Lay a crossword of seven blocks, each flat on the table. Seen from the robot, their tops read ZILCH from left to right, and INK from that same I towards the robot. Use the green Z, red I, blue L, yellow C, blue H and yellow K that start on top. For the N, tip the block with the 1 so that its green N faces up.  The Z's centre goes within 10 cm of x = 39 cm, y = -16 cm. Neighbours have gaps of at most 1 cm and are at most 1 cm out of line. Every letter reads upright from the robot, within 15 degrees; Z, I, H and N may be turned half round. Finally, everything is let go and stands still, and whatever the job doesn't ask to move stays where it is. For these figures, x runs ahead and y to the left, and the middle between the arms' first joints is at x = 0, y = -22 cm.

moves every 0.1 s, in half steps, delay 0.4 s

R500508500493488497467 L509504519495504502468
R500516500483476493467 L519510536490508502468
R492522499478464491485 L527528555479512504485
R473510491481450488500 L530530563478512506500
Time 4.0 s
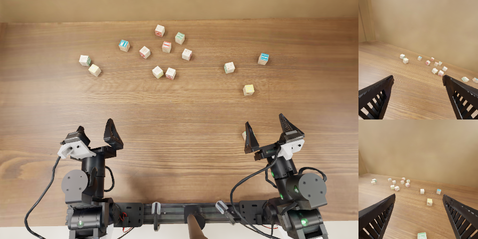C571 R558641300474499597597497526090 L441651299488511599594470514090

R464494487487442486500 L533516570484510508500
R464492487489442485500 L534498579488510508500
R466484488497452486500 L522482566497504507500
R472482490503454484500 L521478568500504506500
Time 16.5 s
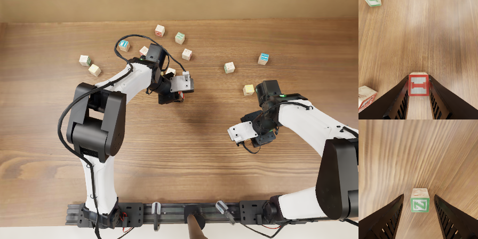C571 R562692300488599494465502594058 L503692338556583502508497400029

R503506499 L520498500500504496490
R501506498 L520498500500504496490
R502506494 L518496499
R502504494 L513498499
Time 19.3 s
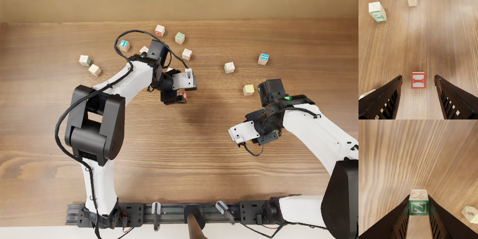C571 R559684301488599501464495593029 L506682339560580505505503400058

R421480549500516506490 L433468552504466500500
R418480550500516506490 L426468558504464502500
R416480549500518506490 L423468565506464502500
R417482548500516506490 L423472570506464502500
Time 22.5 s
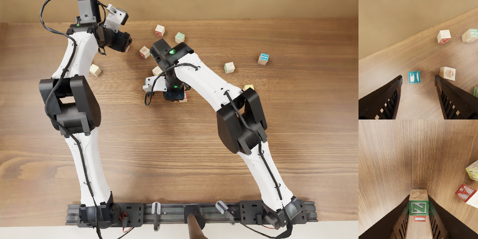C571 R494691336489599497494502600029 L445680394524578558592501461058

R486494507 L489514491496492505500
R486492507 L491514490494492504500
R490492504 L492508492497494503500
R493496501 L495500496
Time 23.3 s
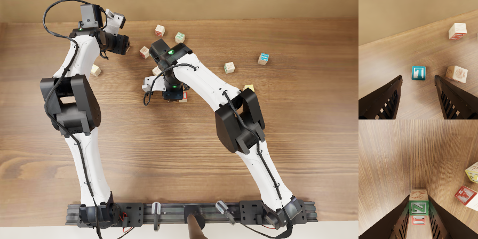C571 R493691337488599498495501600029 L443685392518581556595499470058

L501488503
L501488503
L501490503
L501490503
L501490503
L501490503
L501490503
L501490503
L501490503
L501490503
L501492503
L502494501
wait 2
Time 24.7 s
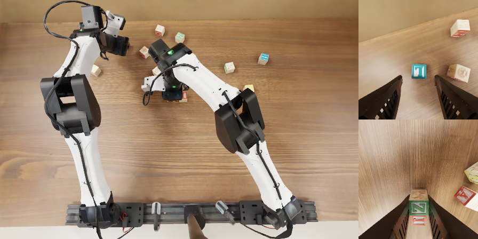C571 R492691337488599498495501600029 L442685392518581556595500470058

hold
hold
hold
R506502500 L504516506498502499500
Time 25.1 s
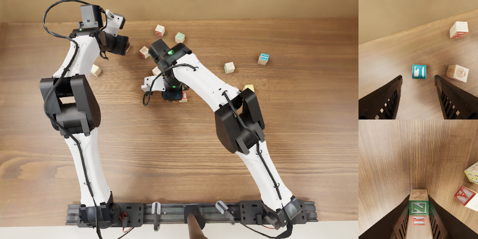C571 R492691337488599498495501600029 L442684392518581556595500470058

R512502503 L506528511496504500500
R517504501 L507534514496506500500
R523506497 L507548514494506500500
R524506495 L507576505487506499500
R523500497 L507588499486506498500
R522492500 L505580498487506499500
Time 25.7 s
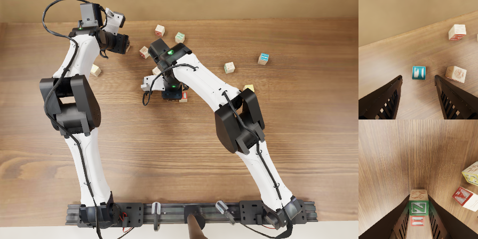C571 R492691337487599500495500600029 L443680395518579559595501469058

R521494502499500497490 L504570500489504500500
R521498502 L506564502489504500500
R520500504 L506566502489502500500
R519500501 L505566498489502500500
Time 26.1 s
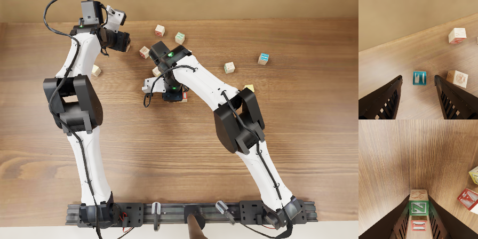C571 R493693336488599498494501600029 L443684395519580557595500468058

R519500501 L504564495489502500500
R520500500 L500558494490502498500
R520500500 L500558494490502498500
R520500500 L500558494489502500500
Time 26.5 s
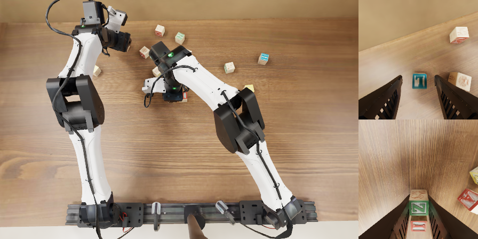C571 R493693337488599499494500600029 L444685397519580557595501467058

R520500500 L500558494489502500500
R519498501 L499552493491500501500
R517498501 L500536494494500500500
R513498499 L499514497
R509498499
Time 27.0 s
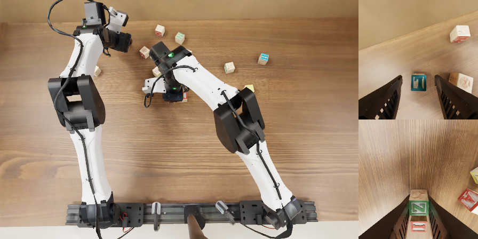C571 R493694337488599499494501600029 L444688397520581555594500467058

R505498498
hold
hold
hold
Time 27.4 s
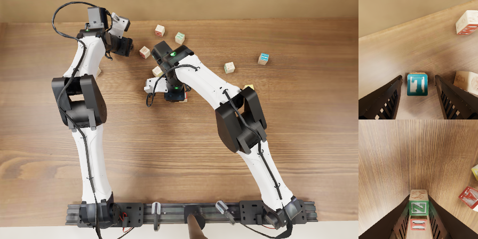C571 R494693337488599498494502600029 L445693396520582553594499467058

hold
R499498502500500500529 L498500499500500500464
R500498500500500500529 L500500500500500500464
R497498503500500500517 L500500500500500500484
R494496500 L500500500500500500492
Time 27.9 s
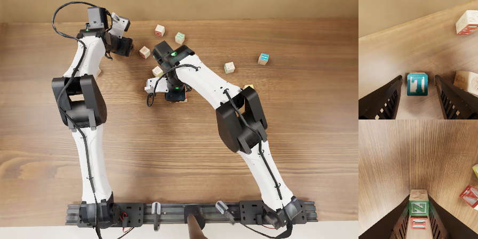C571 R495694337488599498494502600029 L445693396520582553594499467058

R491496501 L500500500500500500492
R490496504 L500502500500500500492
R488466503504500506500 L500468500504500500490
R490434504507500509500 L500436500506500500490
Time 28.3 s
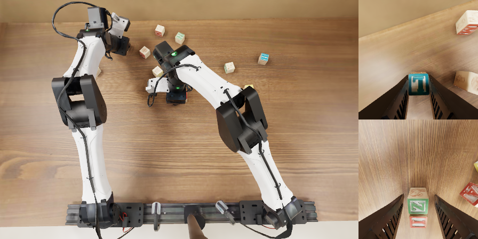C571 R496694337490600498495502600057 L445693396520582553594499467030

R490410504511500511500 L501424487508516501490
R487386510515500515500 L502410479511530500490
R484392522516506520500 L507404462514542502490
R486416529512510523500 L503404447516548503490
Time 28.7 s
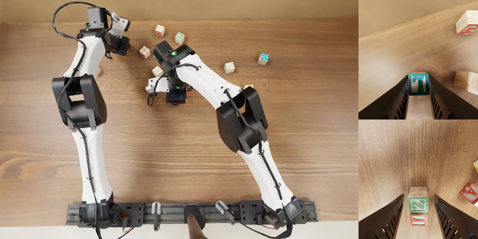C571 R496693336491600497495502600057 L445693396520582553594499467030

R490446535506514522500 L497414429514550502490
R497462538501516522500 L497426419514552502490
R493466547501518522500 L500440411513552501490
R492480549500518522500 L504446408513554501490
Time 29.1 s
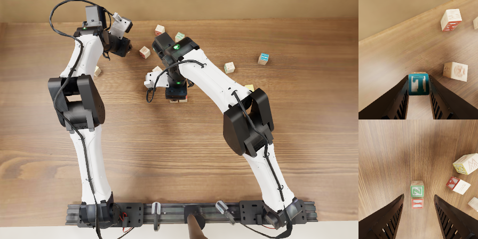C571 R495681338485599503496496600057 L447687390529582549587498451030

R490496550496518520500 L506450409514554502490
R492520544491518516500 L505452411514554502490
R494532545491516516500 L505456411514554502490
R494530545494516519500 L505462411516554503490
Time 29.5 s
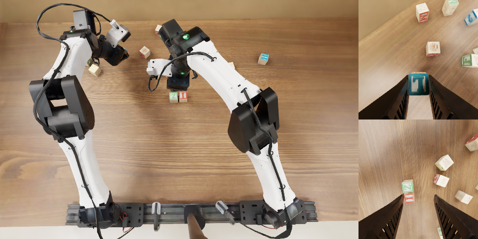C571 R495673347475596510505491600057 L447684376541582540572498431030

R494530545498516521500 L503474416514552502490
R492532544500518522500 L502482423513552501490
R493532521494512515500 L500478452513538501490
R498552504485512509500 L499486467511538500490
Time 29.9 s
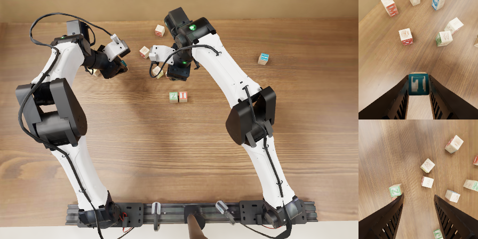C571 R496675355469594511514493599057 L449683362550582528551499414030

R496560505484512508500 L498498473507540499490
R497564501484514508500 L497510488507532499490
R501560498484512506500 L493522501507518499490
R500544494486510507500 L494526500501508498490
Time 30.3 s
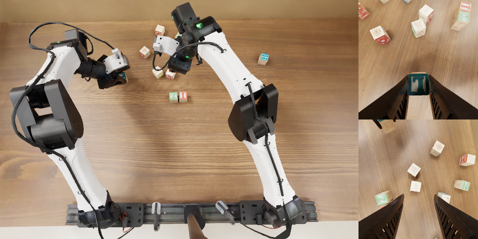C571 R495674362461590518521489597057 L450684352555582516531498405030

R499534493489508506500 L493516501
R499532491489508506500 L492512503
R499524491490506504500 L492508503
R500520494492508508500 L492510503499498497490
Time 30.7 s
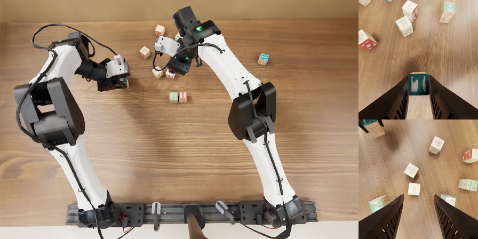C571 R494680364459590517527494596057 L450688349557582509517499402030

R500516496495512511500 L494514500
R502514490494512510500 L494514500
R501486492496510509500 L493504501
R496462498502506510500 L493498501
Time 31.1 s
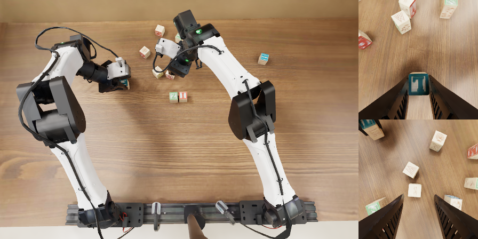C571 R494683364458589517530495595057 L450690350557582508516499401030

R495456502504504510500 L493498501
R496464500503502508500 L493498501
R496472498501502507500 L493498501
R498480499 L493498501
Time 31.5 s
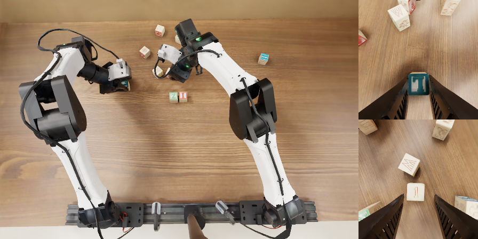C571 R495690363458589516534499594057 L450692349557582507516497401030

R498486499 L493498501
R498494499 L496498500
hold
hold
